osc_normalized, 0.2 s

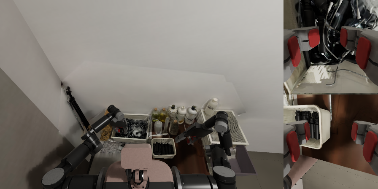R 355 -334 154, 4 37 -93, 0 -93 -37, 95. L 516 182 18, 8 -7 -99, -20 -98 5, 40. Camera -126 -27 1223, 69 2 -73, 0 -100 -2

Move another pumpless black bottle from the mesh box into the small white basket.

[0.000, 0.000, 0.000, 0.000, 0.000, 0.000, -0.79, -0.009, -0.001, 0.002, -0.006, -0.010, 0.000, 0.25]
